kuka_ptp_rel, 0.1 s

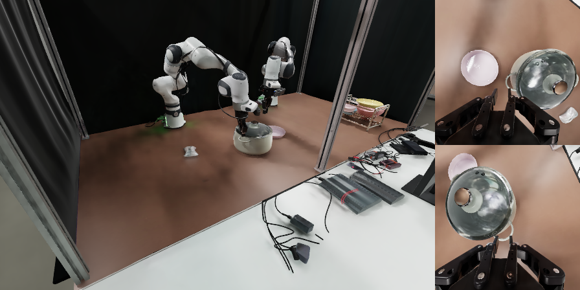R joints 7 31 9 -93 8 122 -62, 645 -314 171, -8 18 -98, 94 -32 -14, 30. L joints -34 39 -19 -76 11 119 -79, 516 -27 207, 4 -10 -99, 45 -89 10, 30. Camera 1515 -983 726, -75 43 -51, 50 87 0

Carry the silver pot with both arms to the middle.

R: PTP_REL {A1 1.23, A2 -0.08, A3 -1.28, A4 -0.06, A5 0.16, A6 0.12, A7 7.27}
R: GRIP(29.9)
L: PTP_REL {A1 -0.17, A2 0.32, A3 0.17, A4 -0.08, A5 0.08, A6 0.42, A7 -0.49}
